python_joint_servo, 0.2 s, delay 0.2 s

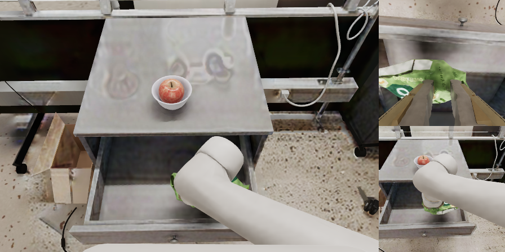R joints -2 1 51 99 -11 64 -134, 444 22 462, 21 7 -98, -11 99 4, 21. Camera 153 33 1149, 60 1 -80, 1 -100 0
arm.servo_j([-0.038, 0.020, 0.886, 1.727, -0.189, 1.118, -2.345])
arm.gripper.move(0.021)

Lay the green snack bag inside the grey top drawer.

arm.servo_j([0.009, 0.132, 0.876, 1.763, -0.284, 1.042, -2.266])
arm.gripper.move(0.000)
